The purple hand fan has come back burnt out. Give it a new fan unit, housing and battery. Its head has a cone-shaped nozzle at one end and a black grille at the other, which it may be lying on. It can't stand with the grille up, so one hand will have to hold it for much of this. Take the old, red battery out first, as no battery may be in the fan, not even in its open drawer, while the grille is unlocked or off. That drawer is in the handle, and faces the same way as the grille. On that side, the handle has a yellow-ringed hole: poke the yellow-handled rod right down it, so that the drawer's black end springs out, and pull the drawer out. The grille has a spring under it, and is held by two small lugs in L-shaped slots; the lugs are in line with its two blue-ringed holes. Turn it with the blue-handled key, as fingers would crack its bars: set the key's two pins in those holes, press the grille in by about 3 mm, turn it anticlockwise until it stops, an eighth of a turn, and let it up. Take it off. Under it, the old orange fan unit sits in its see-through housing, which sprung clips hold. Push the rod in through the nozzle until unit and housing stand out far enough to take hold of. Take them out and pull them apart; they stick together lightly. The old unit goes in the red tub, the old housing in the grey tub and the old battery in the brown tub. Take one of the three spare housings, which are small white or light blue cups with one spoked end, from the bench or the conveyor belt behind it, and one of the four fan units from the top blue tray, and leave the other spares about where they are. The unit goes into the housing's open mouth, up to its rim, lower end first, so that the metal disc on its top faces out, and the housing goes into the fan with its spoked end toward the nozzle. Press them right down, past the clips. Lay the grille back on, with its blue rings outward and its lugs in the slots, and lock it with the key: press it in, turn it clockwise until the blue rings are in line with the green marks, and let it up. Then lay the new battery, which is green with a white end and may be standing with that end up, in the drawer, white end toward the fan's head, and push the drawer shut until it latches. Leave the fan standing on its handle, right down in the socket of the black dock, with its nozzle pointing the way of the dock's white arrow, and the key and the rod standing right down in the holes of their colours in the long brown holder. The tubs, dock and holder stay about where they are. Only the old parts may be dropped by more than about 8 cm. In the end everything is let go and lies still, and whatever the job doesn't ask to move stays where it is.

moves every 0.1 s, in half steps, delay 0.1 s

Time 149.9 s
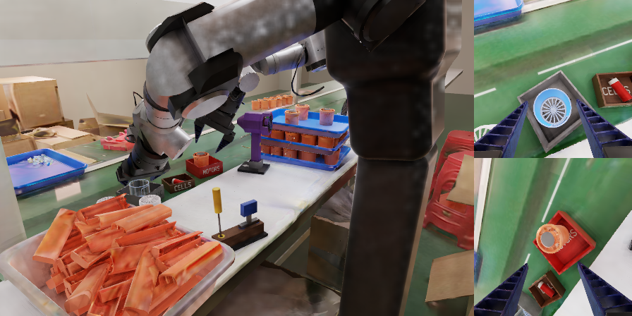C520 R473588521460587531589545488074e562508519 L427597467456565562583503556074e480512376

R509418484 L510442495
R506438487 L509456496
R503458490e506492508 L506470500
R504480495e505502504 L506488500
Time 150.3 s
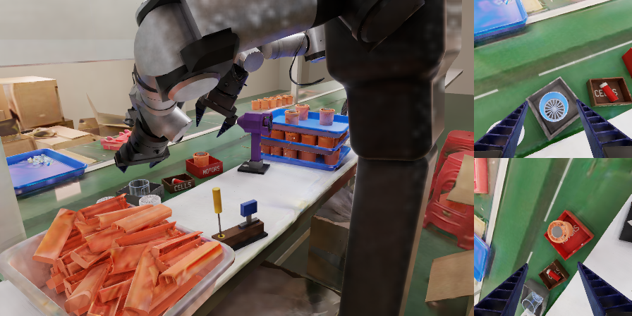C520 R474575519460586531588545489074e564503524 L428587466456564562583503556074e478505371

R501492498 L502496501
hold
hold
hold
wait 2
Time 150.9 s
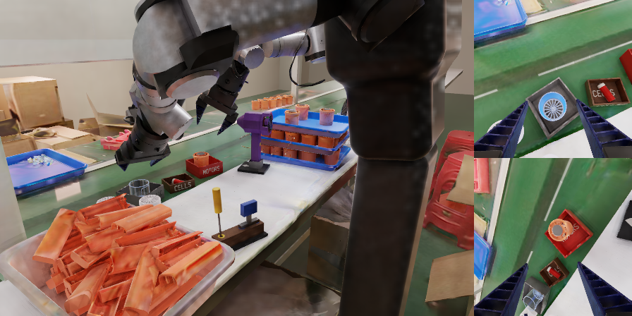C520 R475573518460586530588545489074e565503524 L428586466456564563583503556074e478504370

hold
hold
hold
hold
